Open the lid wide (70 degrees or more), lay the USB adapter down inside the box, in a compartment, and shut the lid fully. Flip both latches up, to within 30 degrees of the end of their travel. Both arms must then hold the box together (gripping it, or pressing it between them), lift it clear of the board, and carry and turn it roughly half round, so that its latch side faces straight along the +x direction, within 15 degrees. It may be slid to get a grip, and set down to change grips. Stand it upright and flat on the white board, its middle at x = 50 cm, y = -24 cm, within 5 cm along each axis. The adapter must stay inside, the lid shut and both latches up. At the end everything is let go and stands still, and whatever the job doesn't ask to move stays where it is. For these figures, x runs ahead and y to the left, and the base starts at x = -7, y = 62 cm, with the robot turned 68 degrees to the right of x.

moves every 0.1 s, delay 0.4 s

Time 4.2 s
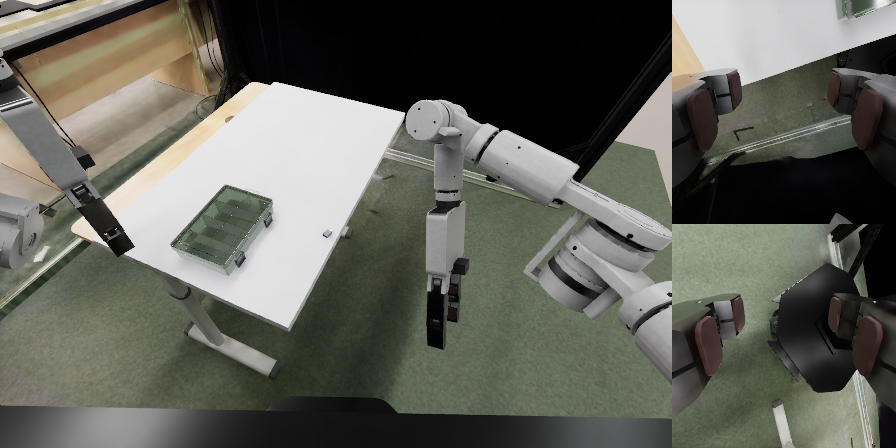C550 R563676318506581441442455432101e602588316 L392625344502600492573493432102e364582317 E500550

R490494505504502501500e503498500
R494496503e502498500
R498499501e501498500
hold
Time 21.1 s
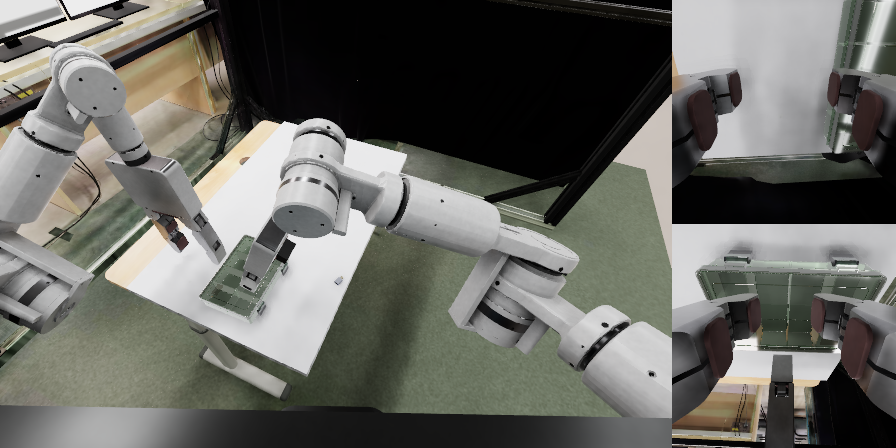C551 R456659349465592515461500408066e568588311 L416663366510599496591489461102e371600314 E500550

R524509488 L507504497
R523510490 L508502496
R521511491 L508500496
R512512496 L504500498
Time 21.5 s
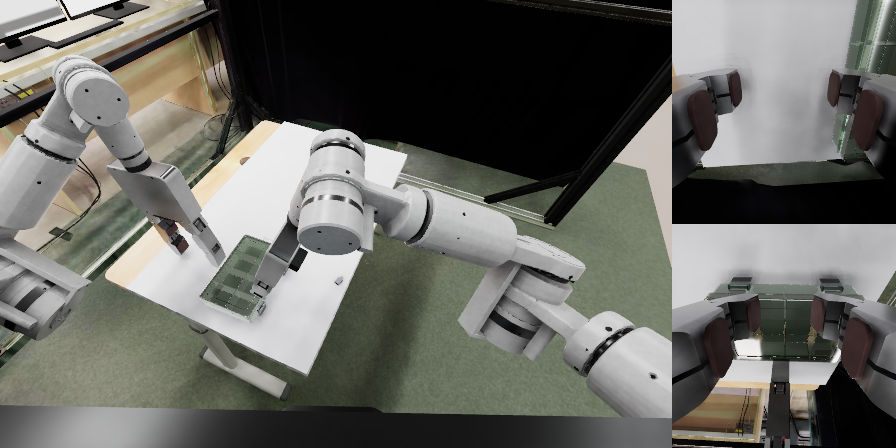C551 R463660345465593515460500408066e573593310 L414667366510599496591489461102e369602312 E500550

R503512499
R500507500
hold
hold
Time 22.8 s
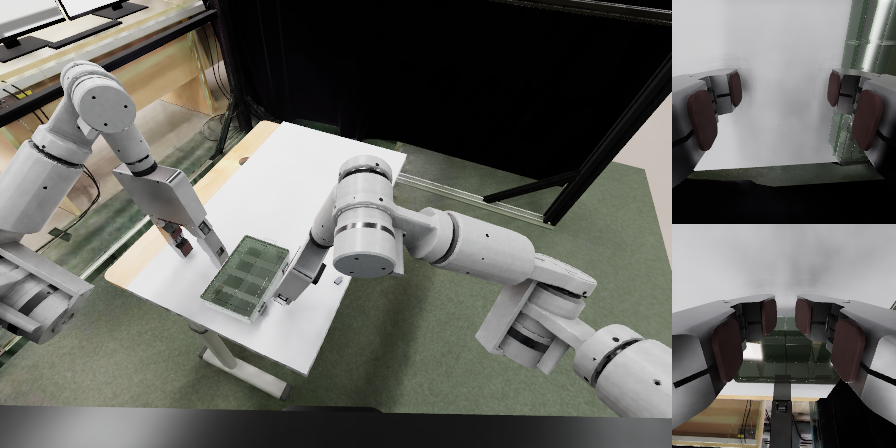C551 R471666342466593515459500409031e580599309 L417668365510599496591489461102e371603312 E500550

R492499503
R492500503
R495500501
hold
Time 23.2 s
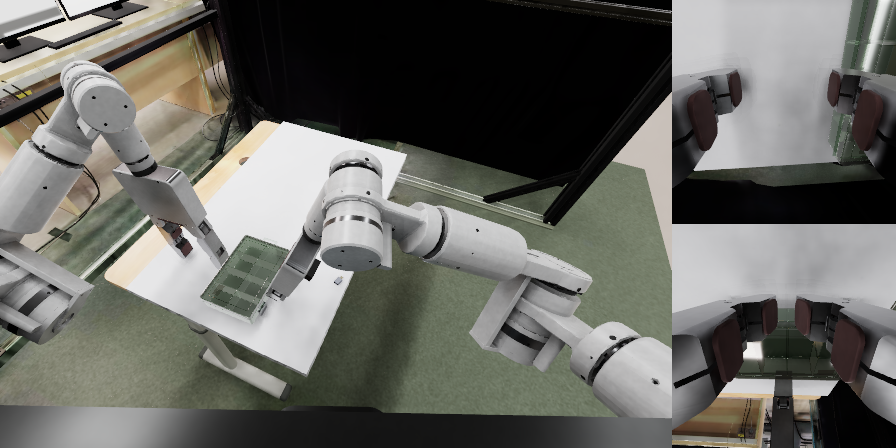C551 R468665344466593515459500409030e577598309 L417668365510599496591489461102e371603312 E500550

hold
hold
R499494500501500504500
R497488501503500508500
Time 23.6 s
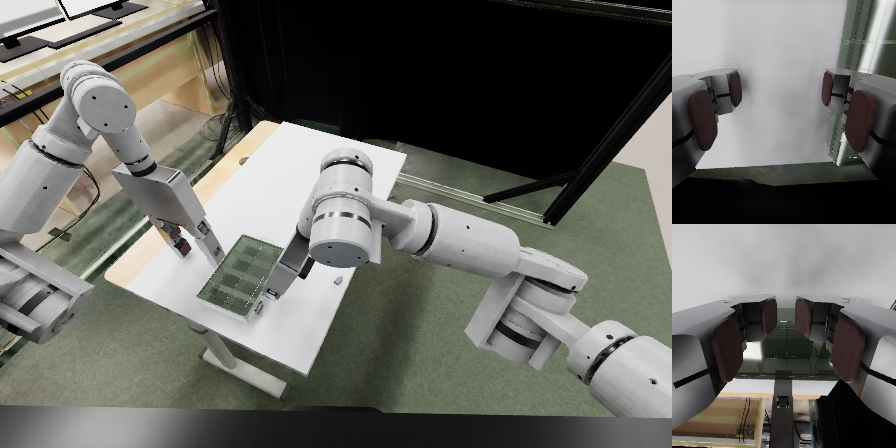C551 R466666344466593515460500408030e576597309 L416668365509599496592490461102e371603312 E500550

R497484501505500512500
R497481501505500514500
R498485500504500512500
R499489501503500509500
R500495500501500504500
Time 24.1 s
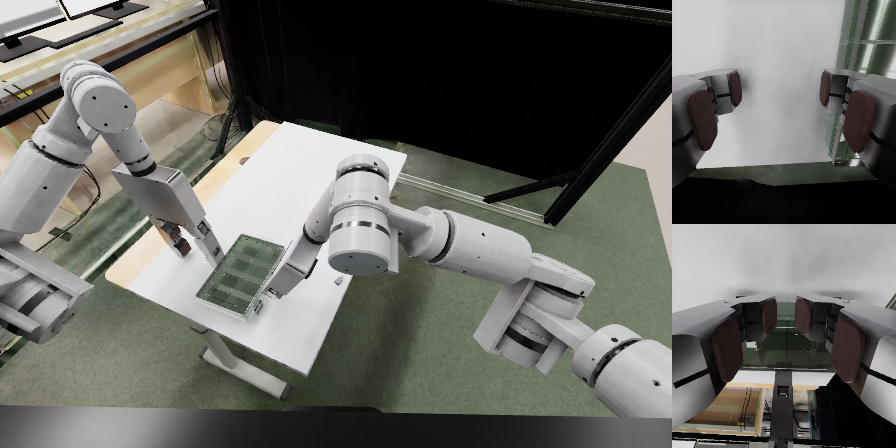C551 R465662345459589519460501408031e581601308 L416668365509600496592490461098e371603312 E500550

hold
hold
hold
hold
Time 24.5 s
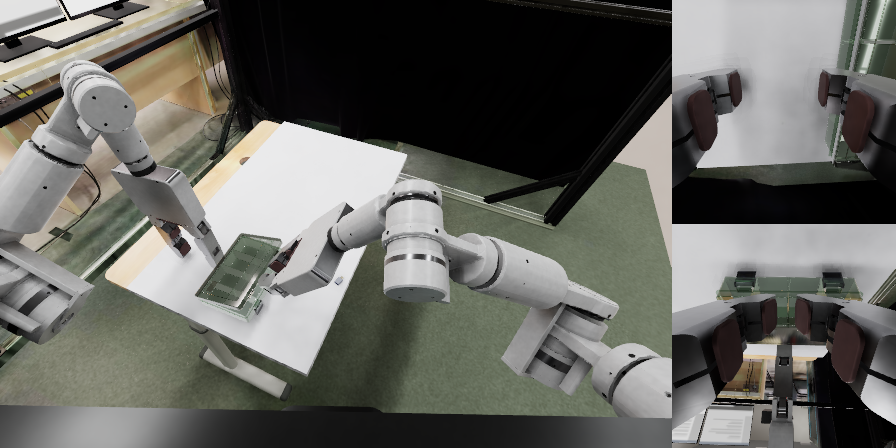C551 R464657346446581524460500408031e592609304 L416668365509600496592490461098e370603312 E500550

R497494501502501504500
R495489502504501508500
R493486501504500512500
R491484502505500514500
R492484504505501512500
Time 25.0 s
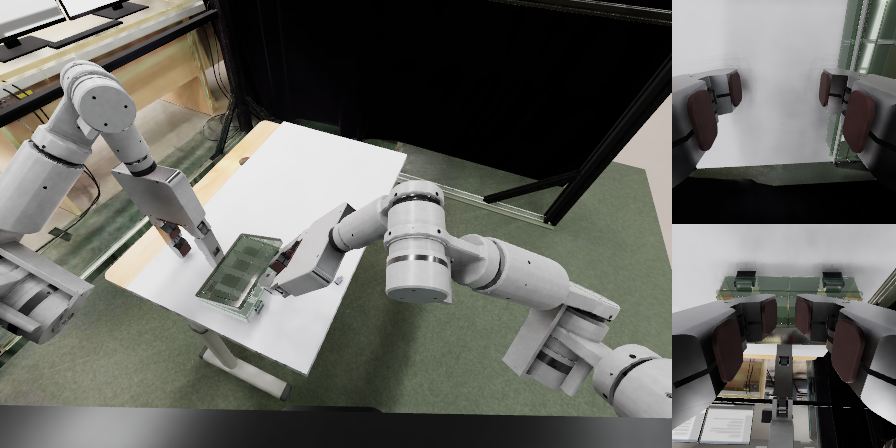C551 R463656346444579524460500408030e594611303 L416668365509600496592490461098e370603312 E500550

R491485503504500510500
R489485504503500507500e499514484
R488485505502500505500e491510488
R485483504500500503500
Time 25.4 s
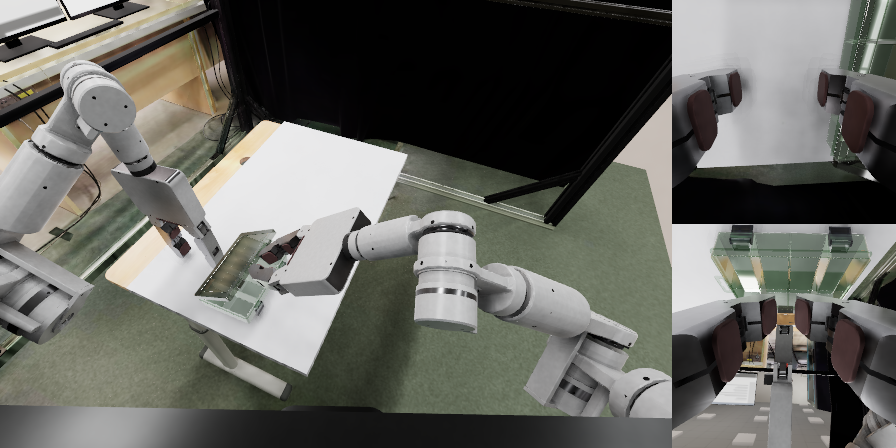C551 R459647347431566531460500408031e601619296 L416668365509600496592490461098e370603312 E500550

R486483505
R484483506
R483484507
R483486507
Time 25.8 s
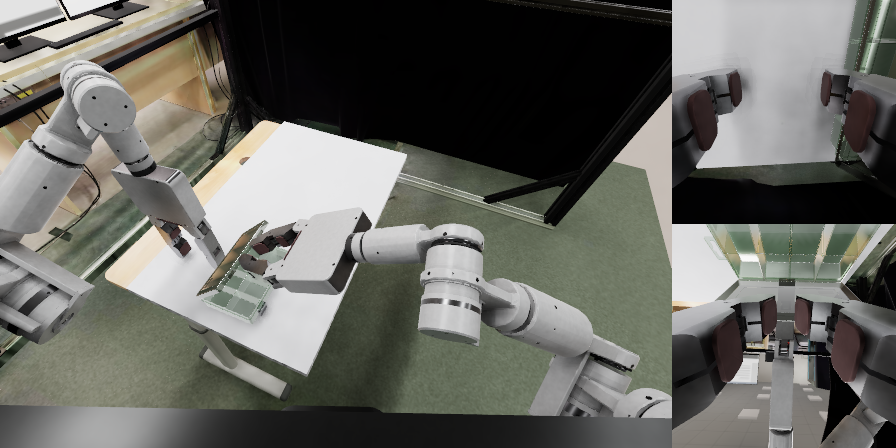C551 R454641349425557533460501409031e602623291 L416668365509600496592490461101e370603312 E500550

R482487507
R483489507
R485492506
R492496503e499492508
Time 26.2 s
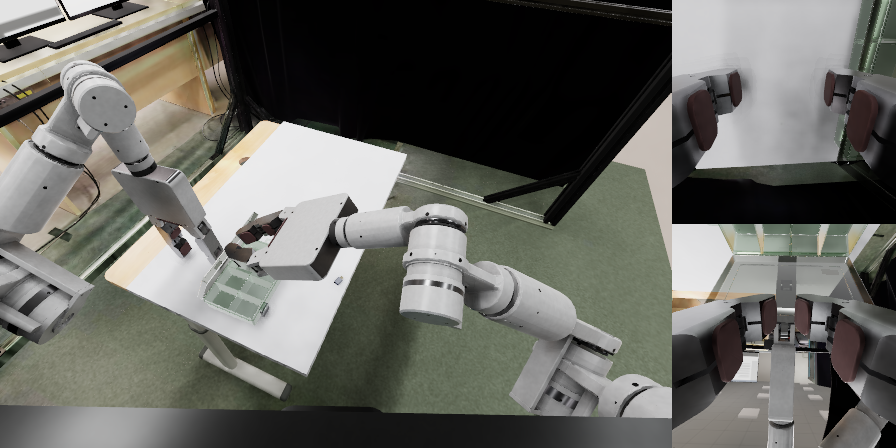C551 R448635352425557533460500408031e595619295 L416668365509599496591490461102e371603312 E500550

R498498500e504495505
hold
hold
hold
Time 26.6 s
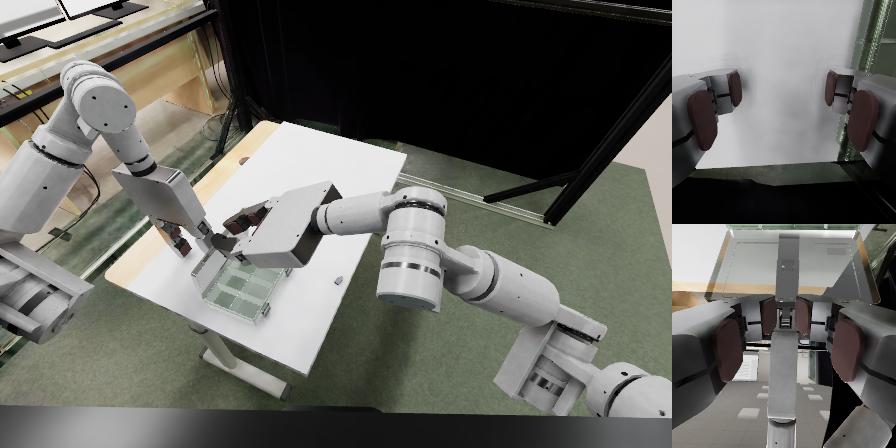C551 R441631355425557533460500408031e589615299 L416668365509599496591490461102e371603312 E500550

R506495498 L493497503
R513490495 L485495507
R528486492500499499540 L480487509500501500460
R541485489500499498540 L477480510500501500460
R550499495499497495540 L486460508501502500494
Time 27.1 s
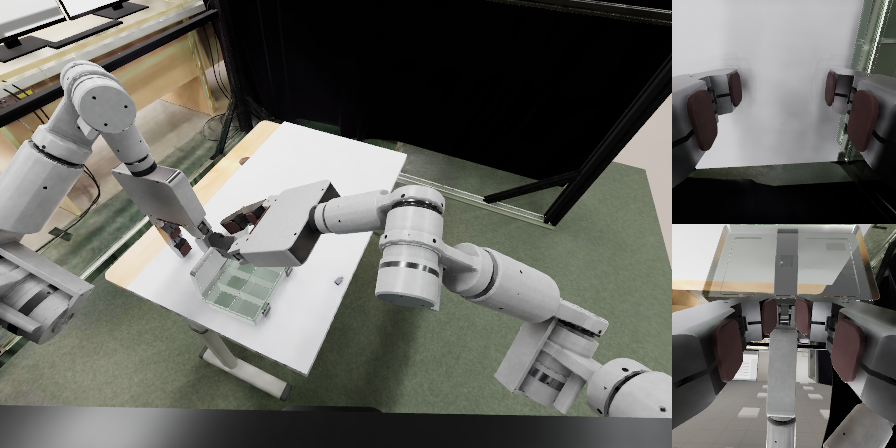C551 R441630355425557533460500408031e590614300 L416668365509599496591490461102e370602312 E500550

R554513500498495492531 L495443503501503501500
R558517504498496492511 L500436504502503501506
R558517503498496492500e531498499 L502435503502503500500
R559518503498495491500e526499498 L509441502502503500500
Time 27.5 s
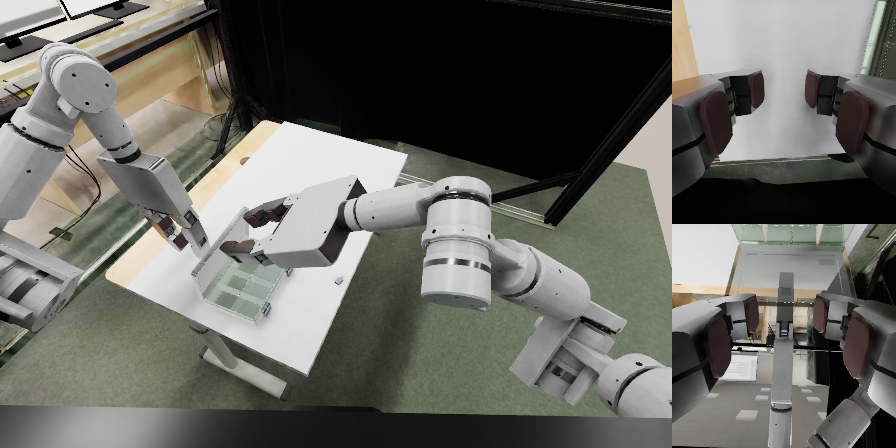C551 R455626350426560531462500408080e598613301 L409661369510599495591489459054e368596314 E500550

R558516503498495491500 L515449501501503500500
R559516503498496492500 L532466497501504500500
R560517503498496492500 L547482494502504501500
R562517503498496491500e521497496 L557493491502504501500
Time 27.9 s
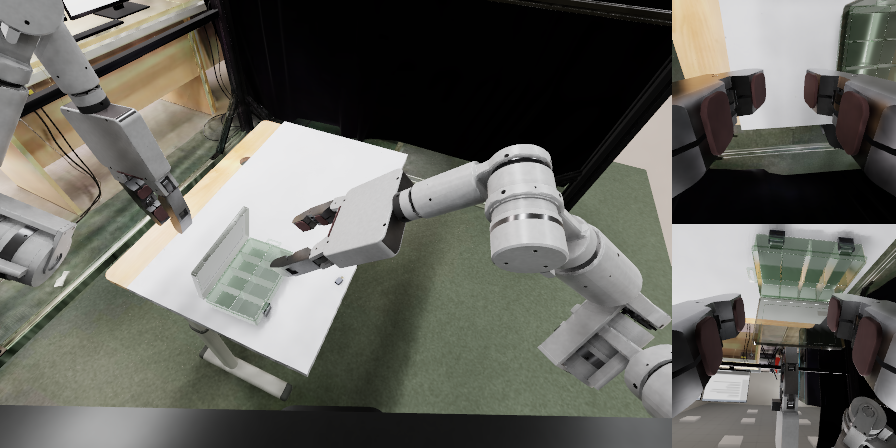C551 R480635350432570523469502405101e613611303 L408635369508600497589491455054e371582322 E500550

R562515504498495491500e517499496 L562498490501504500500
R561514503498495492500 L563499489501504500500
R561516502498496491500 L564500489501504501500e549498502
R559514503498496491500 L565500489501505500500e549495500
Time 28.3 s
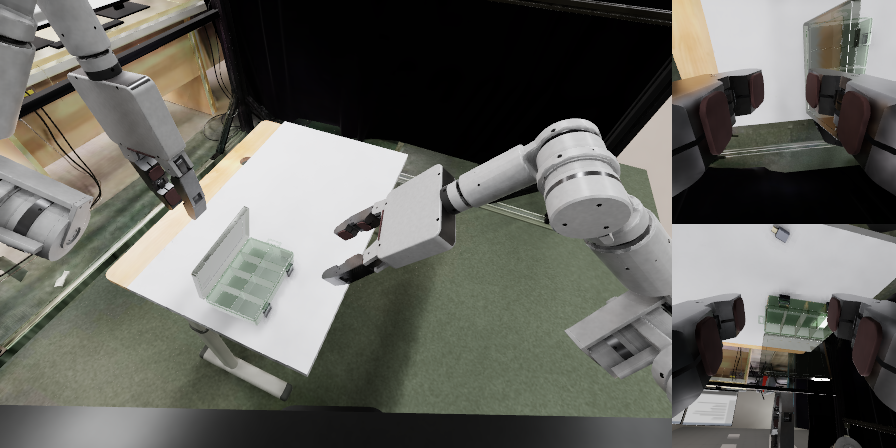C551 R505642350441579516477503403101e625608302 L424623367507600498587492451057e382573327 E500550

R557512503498496492500e514496497 L564499488501504500500
R541508503499498495500e506501497 L563499488501504501500
R523504502499499497500 L563499489501504501500
R511502501 L563499489501504501500
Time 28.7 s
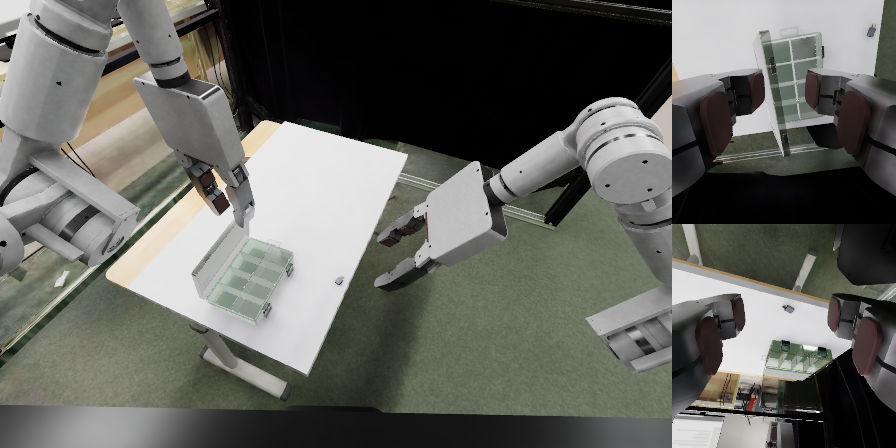C551 R532649349451587509486502401101e634606300 L450623362506600499584494446056e401572328 E500550

R502500501 L563499488501504501500e535474494
Re492507499 L557505489501504500500e529477494
Re490508499 L549511492501503501500
L533529494501503501500
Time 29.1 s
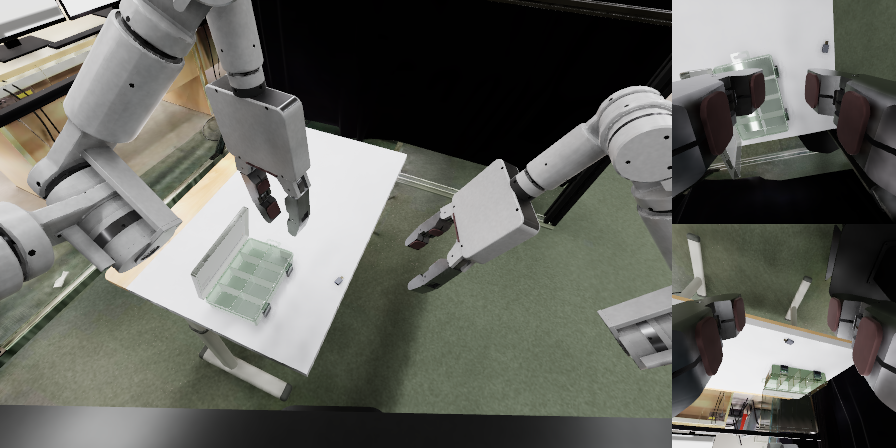C551 R547652350458590505489501401101e637605299 L478623357505600500581495441055e419567326 E500550

L516543499501503501500
L507556497500504501500
L501563498501503501500
Re490508499 L498563498501503501500
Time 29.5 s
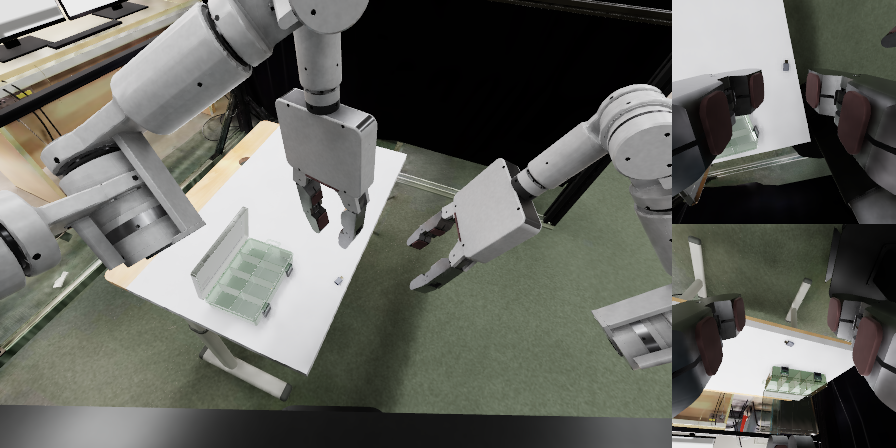C551 R547652350458591505489501401101e636606299 L502627352505600501578496437057e430560324 E500550

Re490508499 L498561497500503501500e496545490
R498500499 L498543498e500535490
L500527496499502500500
L500512499
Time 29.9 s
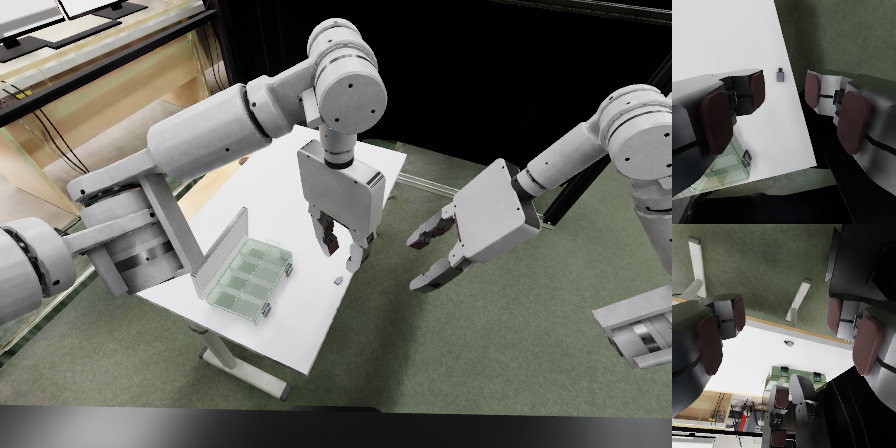C551 R548652350458591505489501401101e635606299 L505650352504600503575499434056e430572322 E500550

L499503500
hold
hold
hold
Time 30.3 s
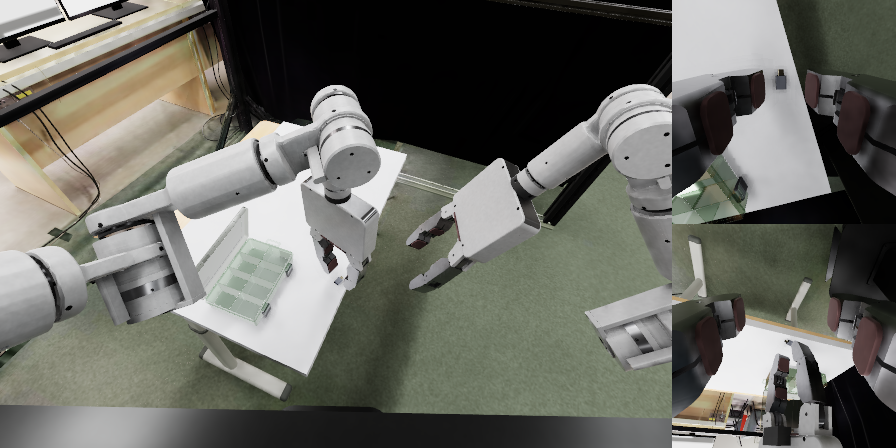C551 R547652350458591505489501401101e633607299 L504666351504600502573499431055e429584320 E500550

hold
hold
hold
hold
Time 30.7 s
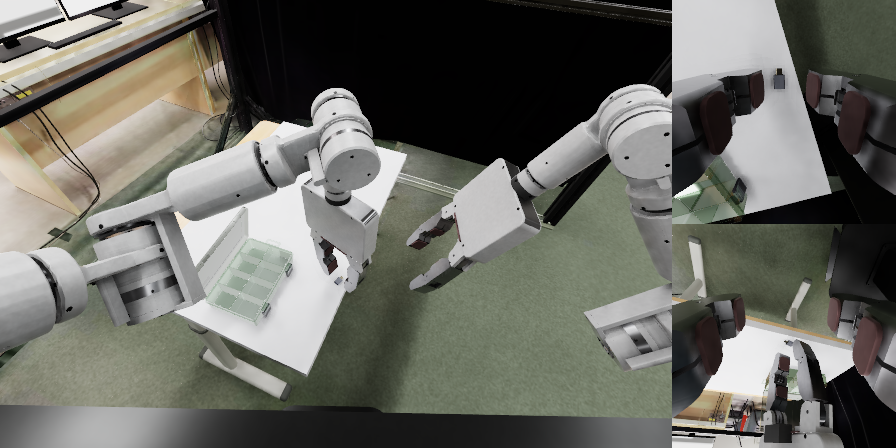C551 R547652350458591505489501401101e633608299 L504667351504600502572499431057e429584319 E500550

hold
hold
hold
hold
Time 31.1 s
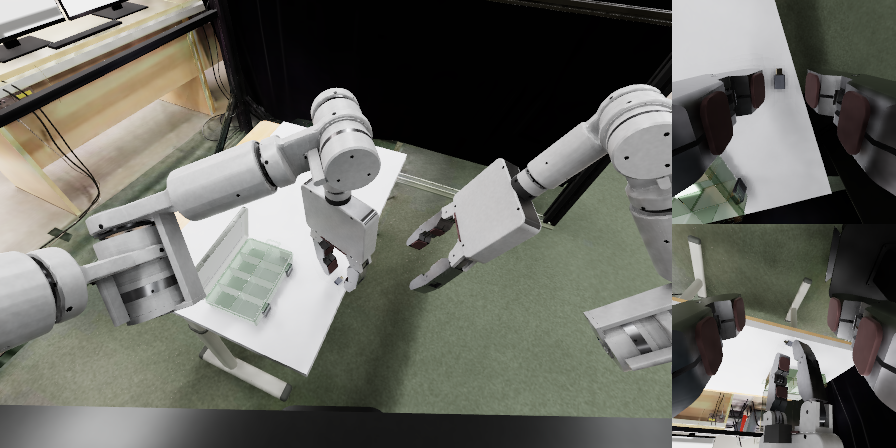C551 R548652350458591505489501401101e633608299 L504667351504600502572499431056e429584319 E500550

hold
hold
hold
hold
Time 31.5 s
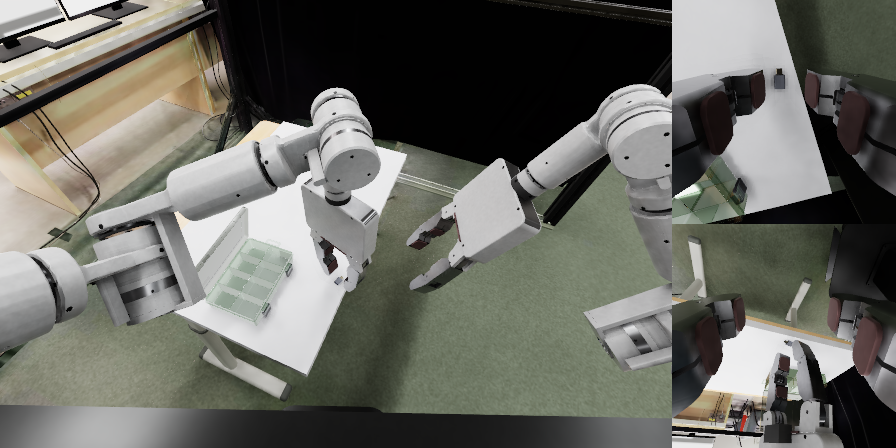C551 R548652350458591505489501401101e633608299 L504667351504600502572499431055e429584320 E500550

hold
hold
hold
hold
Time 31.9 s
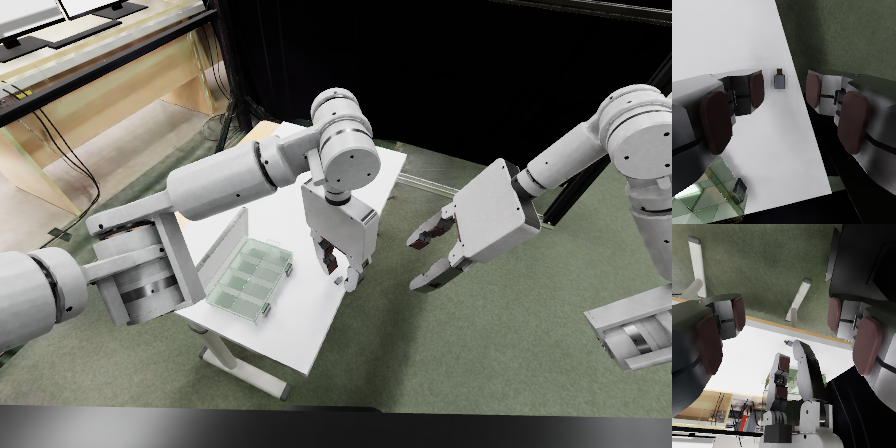C551 R548652350458591505489501401101e633608299 L504667351504600502572499431057e429584320 E500550

hold
hold
hold
hold
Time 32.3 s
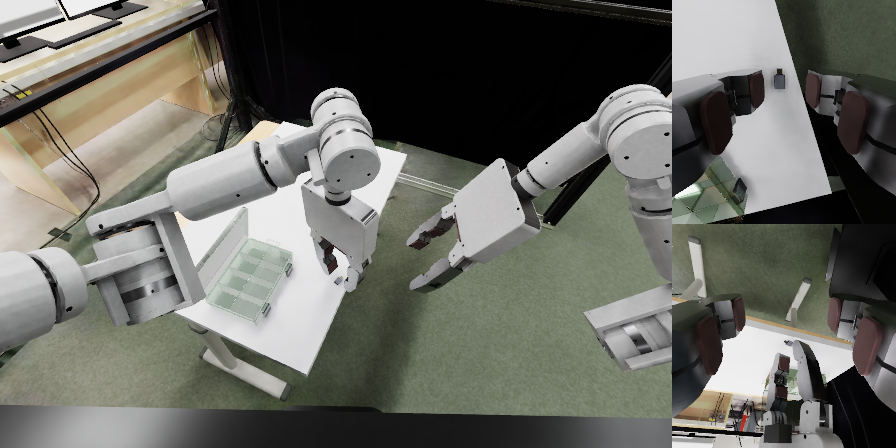C551 R547652350458591505489501401101e633608299 L504667351504600502572499431057e429584320 E500550

hold
hold
hold
hold
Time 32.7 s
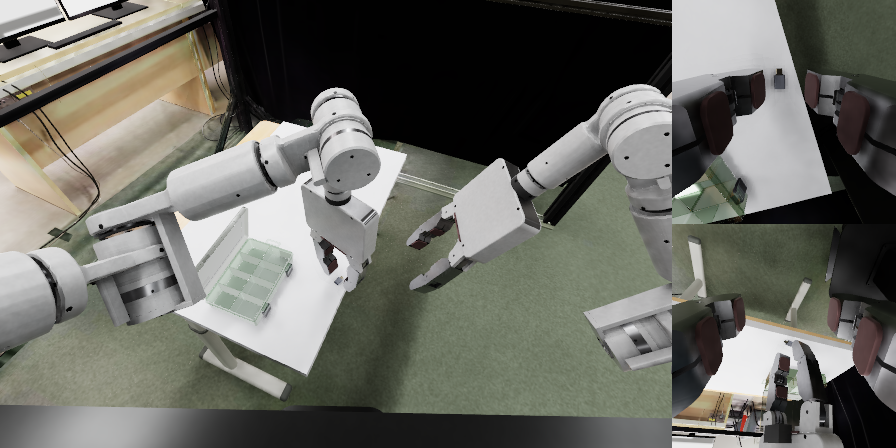C551 R547652350458591505489501401101e633608299 L504667351504600502572499431055e429584320 E500550

hold
hold
hold
hold
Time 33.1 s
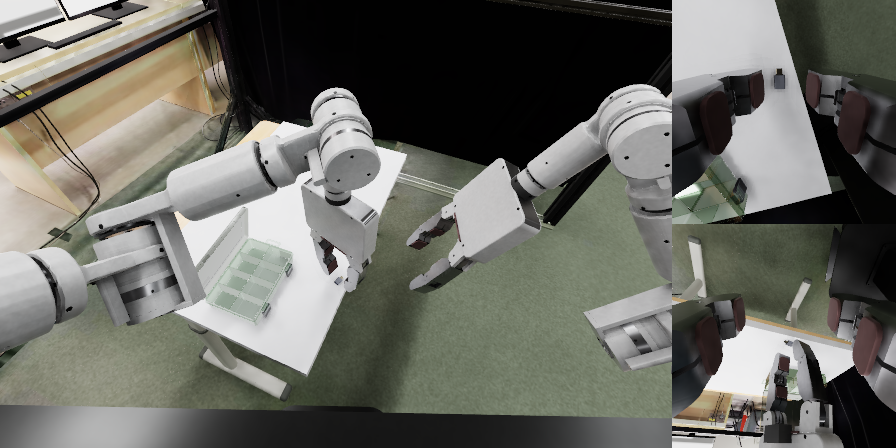C551 R547652350458591505489501401101e633608299 L504667351504600502572499431056e429584319 E500550

hold
hold
hold
hold
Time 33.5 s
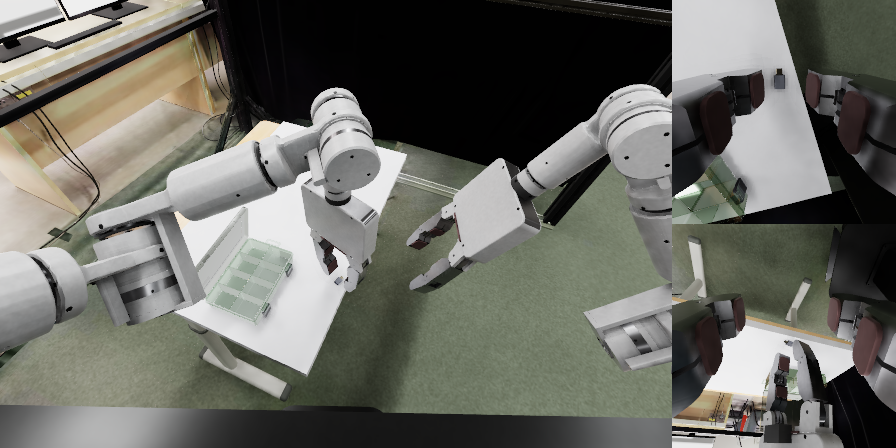C551 R547652350458591505489501401101e633608299 L504667351504600502572499431057e429584319 E500550

hold
hold
hold
hold
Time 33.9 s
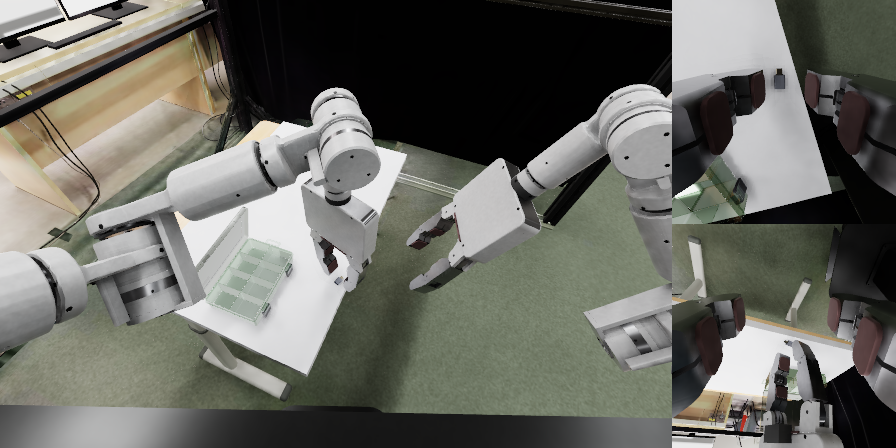C551 R547652350458591505489501401101e633608299 L504667351504600502572499431055e429584319 E500550

L500503501501499500474
L500505503501498500475
L500506504
L500506504500498500505
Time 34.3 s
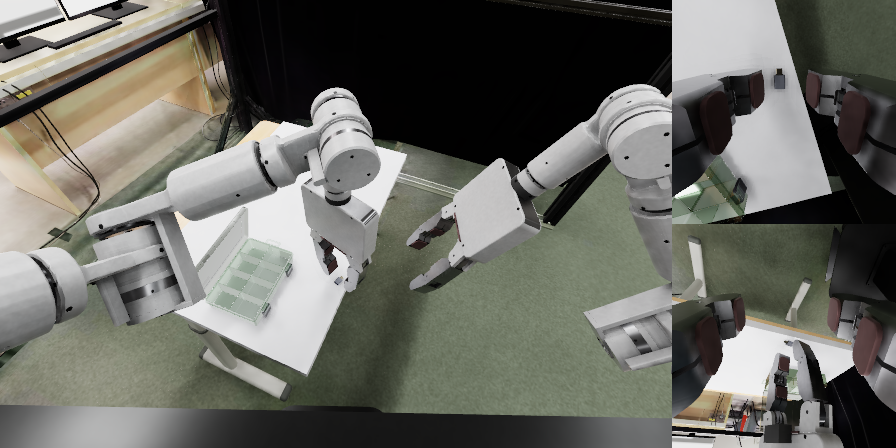C551 R548652350458591505489501401101e633608299 L504667351504600502572499431056e429584319 E500550

L499507503e503510495
L500507501e503511494
L501507499
L501507499
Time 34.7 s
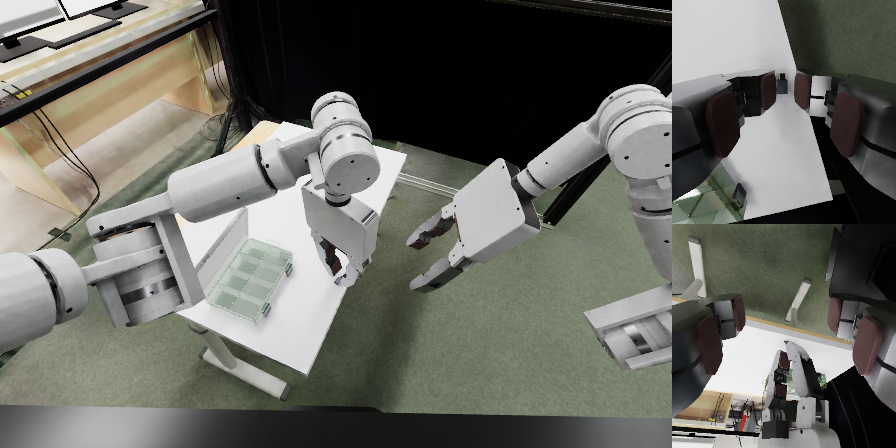C551 R548652350458591505489501401101e633608299 L505668353504600503574499432032e429585319 E500550

L500504500500500500505
hold
hold
hold
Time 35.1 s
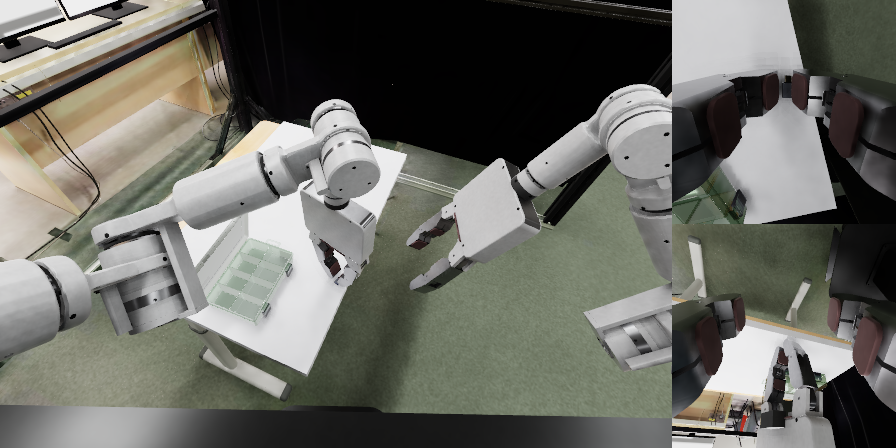C551 R548652350458591505489501401101e633608299 L504672354503600503575500434028e429588318 E500550

hold
L500501500500500500505
hold
L500501499
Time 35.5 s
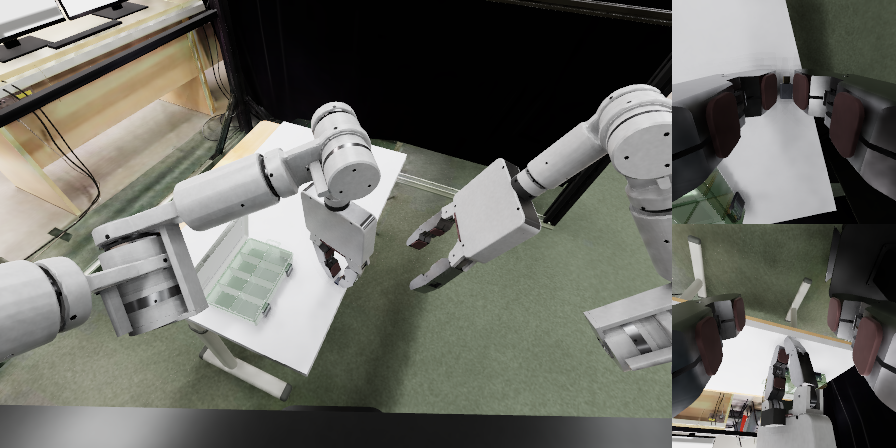C551 R548652350458591505489501401101e633608299 L504672353504600503575500433026e429588318 E500550

L500501500
L500502500
Le502506496
Le502506496
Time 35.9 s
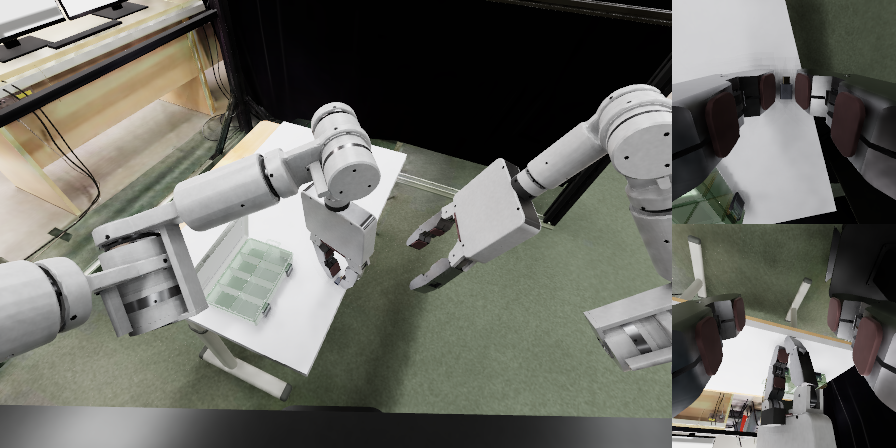C551 R548652350458591505489501401101e633608299 L504672353504600503575500433031e429588318 E500550

L501502499
hold
hold
L500501500
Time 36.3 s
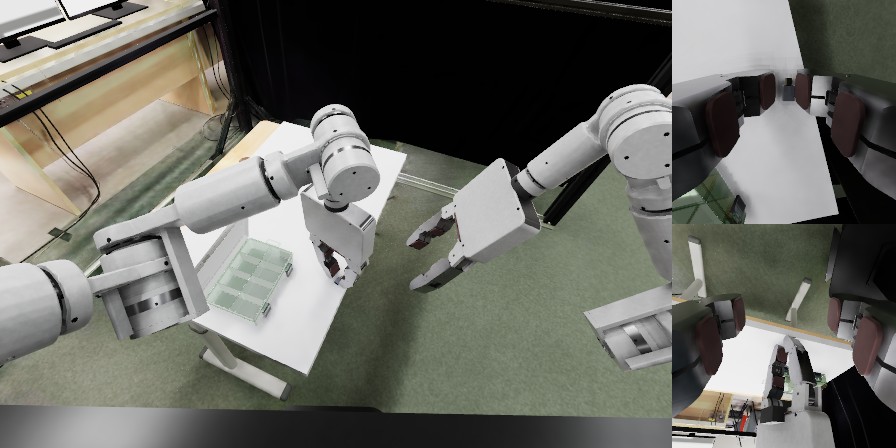C551 R547652350458591505489501401101e633608299 L504673354504600504575500434032e430589317 E500550

L500502500
L500502500
L500502500
L500500500
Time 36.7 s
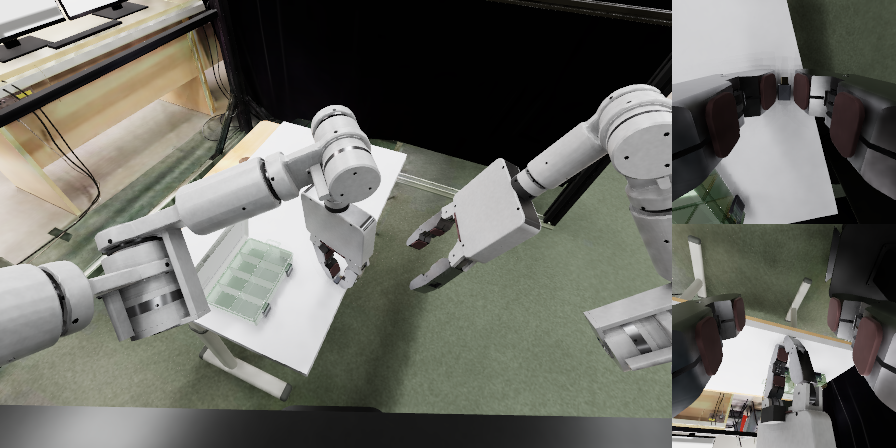C551 R548652350458591505489501401101e633608299 L504673354504600504575500433029e430590317 E500550

hold
hold
L500499500
L501498500
hold
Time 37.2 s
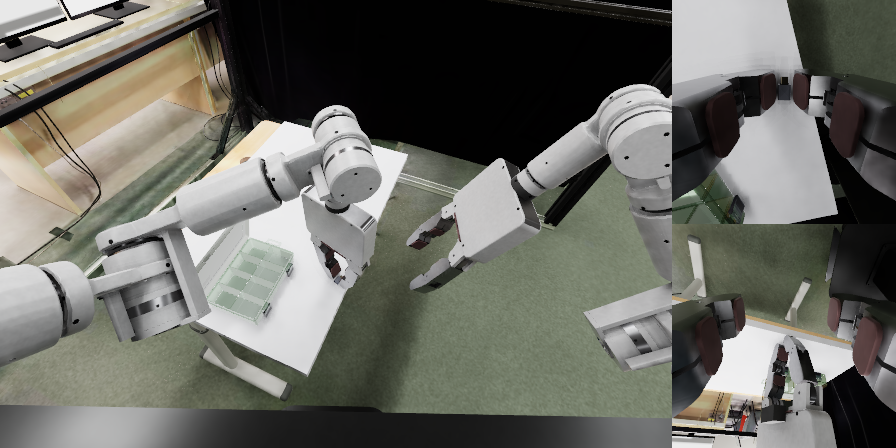C551 R547652350458591505489501401101e633608299 L504673354504600504574500433029e430590317 E500550

L500502500500500500490
L500504500500500500490
L500502499
L500501499
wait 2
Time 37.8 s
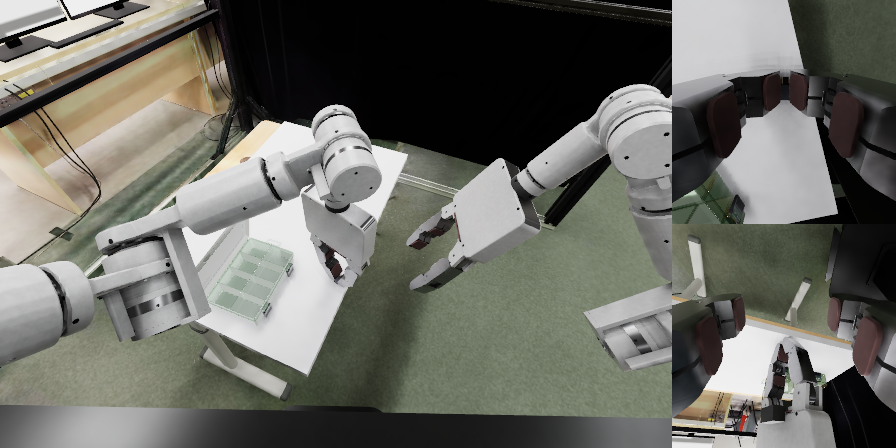C551 R548652350458591505489501401101e633608299 L504674354504600504575500433019e430590317 E500550

hold
L500492500
L499484500
L500475500
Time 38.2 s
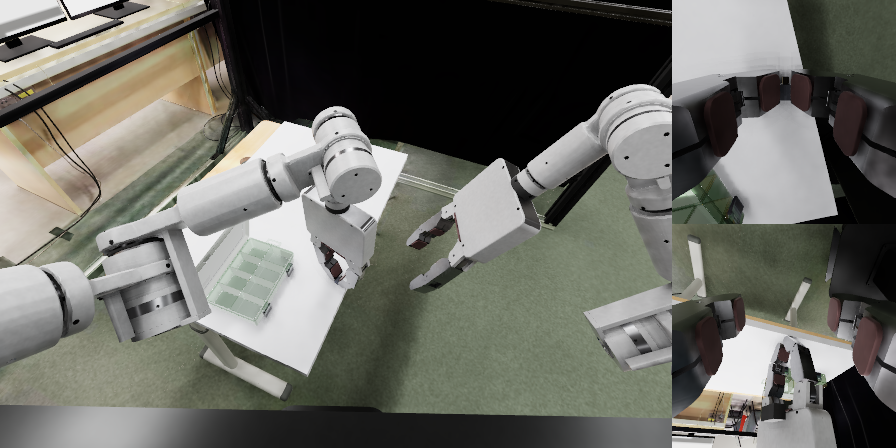C551 R548652350458591505489501401101e633608299 L504674353504600504575500433018e430590317 E500550

L501469501
L501473502
L501480501
L500489501
L500497501
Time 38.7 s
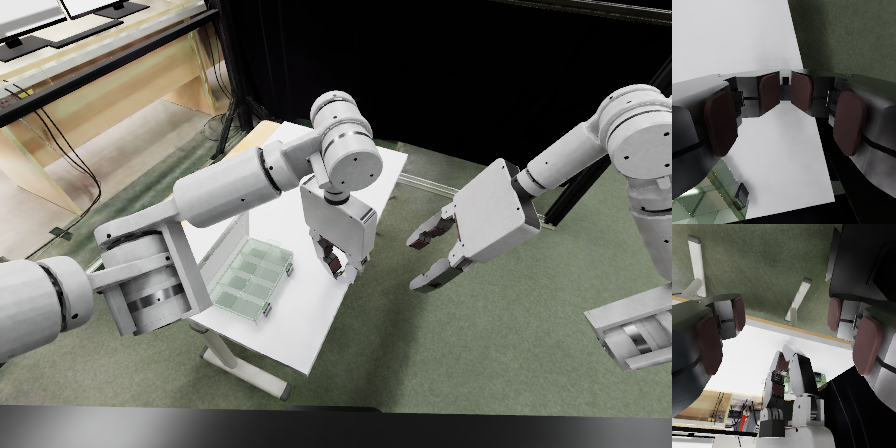C551 R547652350458591505489501401101e633608299 L504667354503600503575500433018e431587318 E500550

hold
hold
L499491500500498500500
L497483500501496501500
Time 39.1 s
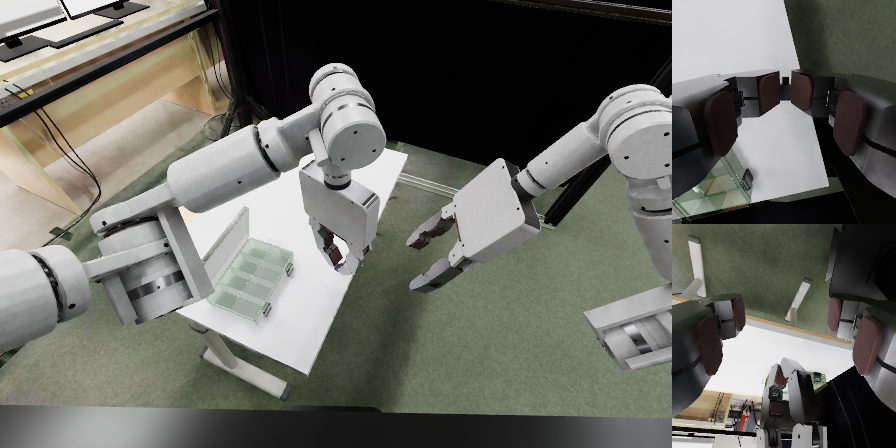C551 R548652350458591505489501401101e633608299 L504660354503600504574500433018e432582319 E500550

L475487501502493502500
L454494501502490503500
L443501501502488503500
L437505501502488503500
L437507501501489503500
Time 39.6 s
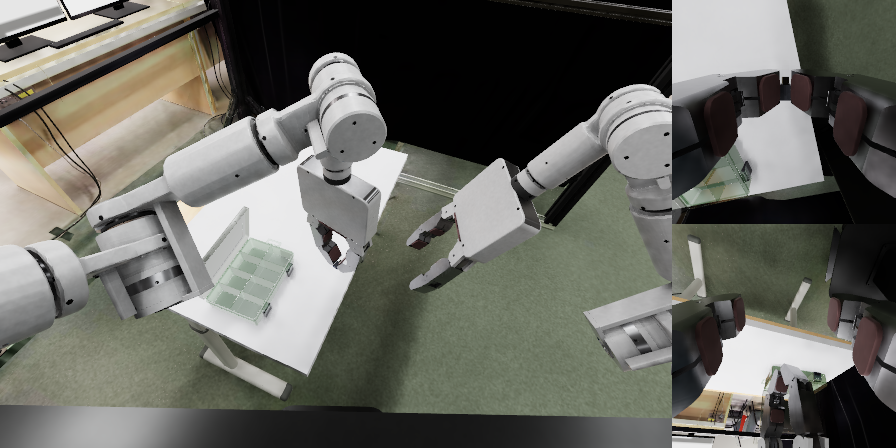C551 R548652350458591505489501401101e633608299 L502655354503600505577501437018e430581320 E500550

L439507501501489503500
L455505501501491502500
L472503500501495501500
L487501500
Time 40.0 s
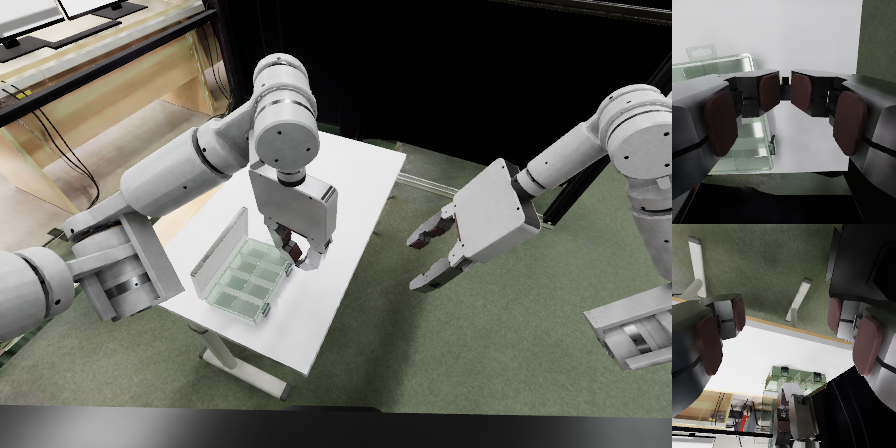C551 R547652350458591505489501401101e633608299 L477655354497600507587507451018e417588321 E500550

L498500500
hold
hold
L499506499
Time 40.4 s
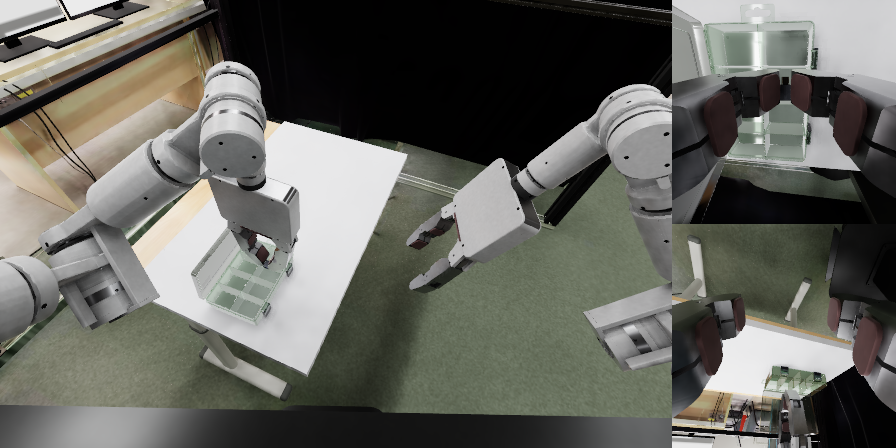C551 R547652350458591505489501401101e633608299 L461657354493599508592509461018e406594321 E500550

L499512497500499500500
L499513497
L499512498
L499509499e504510494
L500506500e506510494
